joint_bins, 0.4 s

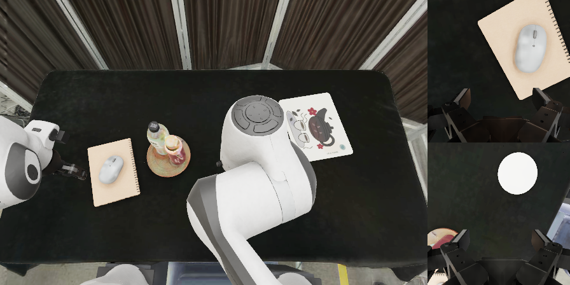R joints 17 -31 15 -157 10 125 46, 299 -59 236, -2 1 -100, -92 -39 2, 85. L joints 12 -15 19 -162 9 148 -13, 315 428 131, 0 0 -100, -15 -99 0, 84. Camera 147 -12 854, 37 2 -93, 5 -100 0

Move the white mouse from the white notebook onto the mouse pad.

139 151 143 138 130 143 130 255 146 123 142 130 136 122 140 254
